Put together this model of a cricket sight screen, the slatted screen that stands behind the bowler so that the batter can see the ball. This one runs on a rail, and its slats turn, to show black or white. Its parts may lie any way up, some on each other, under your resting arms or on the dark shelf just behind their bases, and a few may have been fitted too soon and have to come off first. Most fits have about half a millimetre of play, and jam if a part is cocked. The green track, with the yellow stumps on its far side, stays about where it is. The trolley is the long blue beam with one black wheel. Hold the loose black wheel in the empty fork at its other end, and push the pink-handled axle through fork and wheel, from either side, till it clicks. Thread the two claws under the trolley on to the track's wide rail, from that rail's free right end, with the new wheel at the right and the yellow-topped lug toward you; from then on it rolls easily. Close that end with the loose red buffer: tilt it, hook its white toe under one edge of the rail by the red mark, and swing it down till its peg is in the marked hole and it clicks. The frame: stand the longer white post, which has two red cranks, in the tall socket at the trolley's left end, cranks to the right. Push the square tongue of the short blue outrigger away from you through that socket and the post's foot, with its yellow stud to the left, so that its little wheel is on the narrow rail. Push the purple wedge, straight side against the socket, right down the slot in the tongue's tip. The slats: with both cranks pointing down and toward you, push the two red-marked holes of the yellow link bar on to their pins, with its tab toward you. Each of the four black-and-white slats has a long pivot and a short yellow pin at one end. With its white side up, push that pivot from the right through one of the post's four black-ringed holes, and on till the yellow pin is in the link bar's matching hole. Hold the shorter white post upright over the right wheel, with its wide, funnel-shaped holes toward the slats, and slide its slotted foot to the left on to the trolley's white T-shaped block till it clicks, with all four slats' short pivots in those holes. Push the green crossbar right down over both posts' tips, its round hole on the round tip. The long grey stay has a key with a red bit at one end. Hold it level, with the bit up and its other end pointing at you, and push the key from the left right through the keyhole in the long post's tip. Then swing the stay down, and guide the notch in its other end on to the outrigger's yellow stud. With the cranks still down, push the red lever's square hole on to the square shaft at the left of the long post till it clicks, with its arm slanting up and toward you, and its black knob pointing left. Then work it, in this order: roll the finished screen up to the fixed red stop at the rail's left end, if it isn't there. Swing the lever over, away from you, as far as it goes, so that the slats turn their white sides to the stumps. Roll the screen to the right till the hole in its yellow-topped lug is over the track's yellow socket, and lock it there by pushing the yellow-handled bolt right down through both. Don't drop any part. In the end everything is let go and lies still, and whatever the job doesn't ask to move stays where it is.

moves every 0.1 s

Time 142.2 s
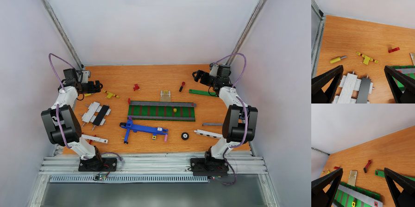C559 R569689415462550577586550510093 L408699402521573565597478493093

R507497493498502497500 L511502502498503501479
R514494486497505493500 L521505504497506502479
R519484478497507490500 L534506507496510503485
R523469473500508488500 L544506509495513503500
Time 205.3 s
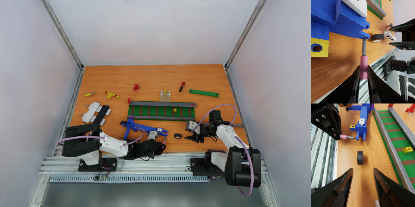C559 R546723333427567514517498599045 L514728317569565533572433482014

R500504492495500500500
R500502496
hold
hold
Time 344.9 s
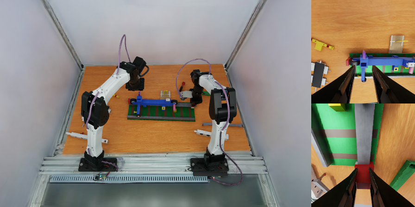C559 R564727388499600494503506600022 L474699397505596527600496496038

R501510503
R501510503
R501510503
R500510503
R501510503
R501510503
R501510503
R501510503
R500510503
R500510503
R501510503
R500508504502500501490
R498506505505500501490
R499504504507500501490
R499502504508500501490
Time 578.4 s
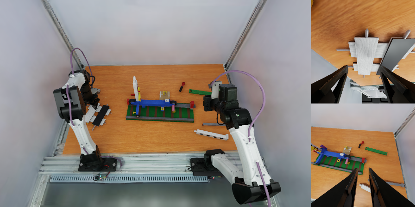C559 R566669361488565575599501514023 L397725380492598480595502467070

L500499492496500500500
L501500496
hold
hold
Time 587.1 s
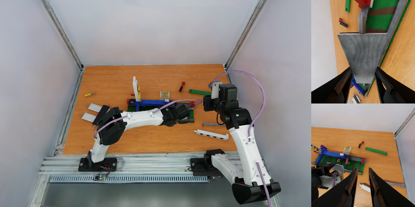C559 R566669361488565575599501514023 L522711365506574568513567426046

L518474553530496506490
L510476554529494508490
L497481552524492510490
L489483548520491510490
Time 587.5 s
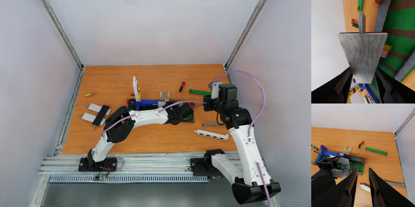C559 R566669361488565575599501514023 L523710377496559581504581441046

L488485540516492508490
L489486531512494506490
L493488523509495505490
L495490518507496503490
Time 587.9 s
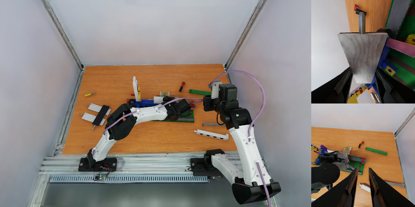C559 R566669361488565575599501514023 L517710385486553584498585447046

L496491516506496502490
L496493513506497502490
L498492511505497501490
L498494510505497501490
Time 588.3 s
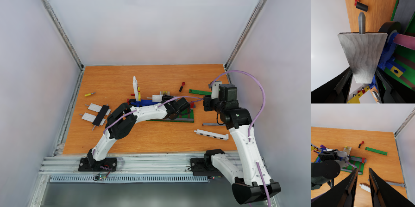C559 R566669361488565575599501514023 L515710387483551584495585447046

L497496509504498501490
L496497510504498502490
L495497510504498502490
L497497508504497501490
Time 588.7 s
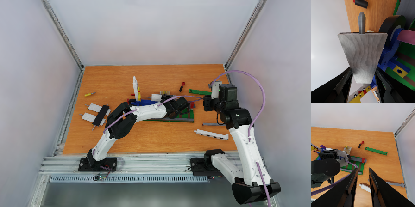C559 R566669361488565575599501514023 L514710388482551584493585447046

L499497506504498500490
L500497505504498499490
L501497505504498499490
L501497505504498499490
L501498505504498499490
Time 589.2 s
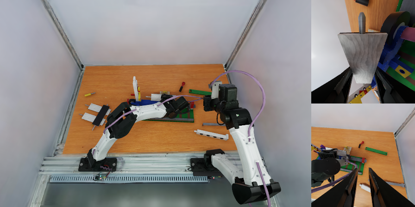C559 R566669361488565575599501514023 L513710389481550584493585448046

L502498504503498499490
L502497503502499498490
L502496502
L502494502
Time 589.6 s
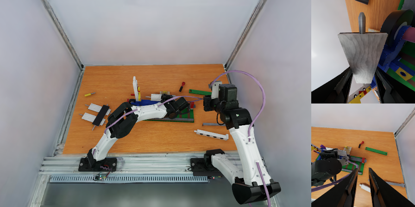C559 R566669361488565575599501514023 L513711389480549585493586449046

L502495502
L502495501
L501495500
L496496501
L491497501
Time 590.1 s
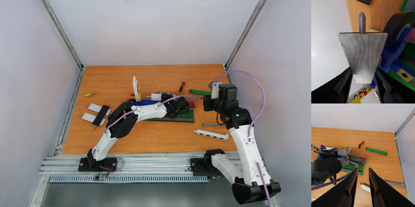C559 R566669361488565575599501514023 L514710390480548585493586450046

L489497501
L486498499499500501490
L486495497
L485496496
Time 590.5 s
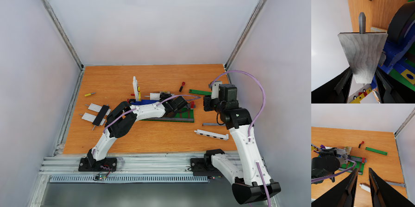C559 R566669361488565575599501514023 L512710391480548585495587450046

L485498496
L486496496
L490497496
L492497496
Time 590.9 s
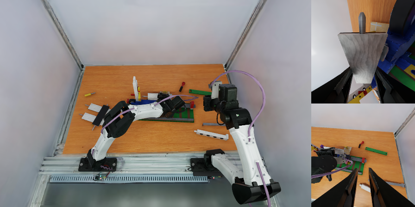C559 R566669361488565575599501514023 L508711391479548585495587450046

L495497496
L496497495
L496497495
L496497495
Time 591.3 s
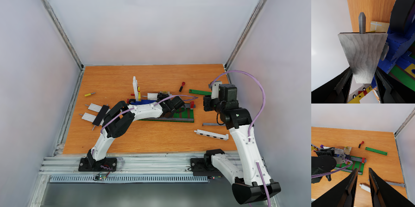C559 R566669361488565575599501514023 L508711391479548585495587450046

L497497496
L499498497
hold
L501503499
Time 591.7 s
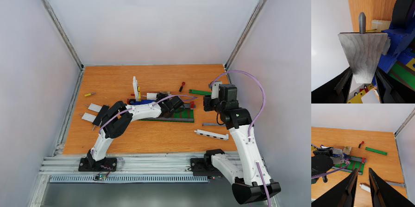C559 R566669361488565575599501514023 L507709390479548585494586450046

L501504499
L501503500
L500502500
hold
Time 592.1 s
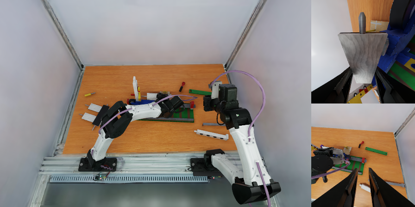C559 R566669361488565575599501514023 L507709390480549585494586449046

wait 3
L499502498500499502490
L499503497
L498504496
L497504496
L495504497
L492503498
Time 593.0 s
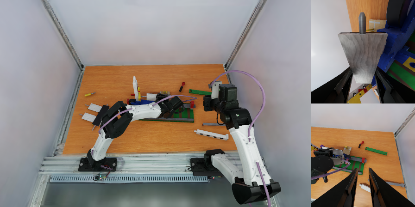C559 R566669361488565575599501514023 L506711389479549585493585449046

L493501498
L494497499
L496494500
L497494501
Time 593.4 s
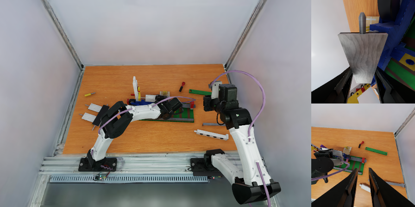C559 R566669361488565575599501514023 L505712388478550584491585448046

L498493502
L499492502
L499492502
L499492502
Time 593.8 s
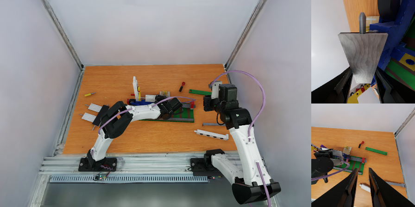C559 R566669361488565575599501514023 L505712389479550584492585448046

L499492502
L499494501
L499497500
hold
